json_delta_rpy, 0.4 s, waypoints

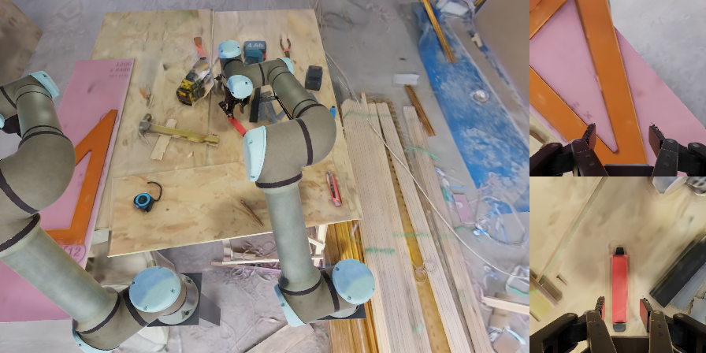R 712 65 74, 0 0 -100, 55 -84 0, 46. L 504 756 169, 0 0 -100, 67 74 0, 67. Camera -139 -20 1036, 49 -2 -87, -4 -100 0

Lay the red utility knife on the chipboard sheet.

{"right": {"position": {"x": -15.5, "y": -6.7, "z": -75.2}, "rotation": {"roll": 0.0, "pitch": 0.0, "yaw": 0.1}, "grip": 0.53}, "left": {"position": {"x": 0.0, "y": 0.0, "z": -0.3}}}
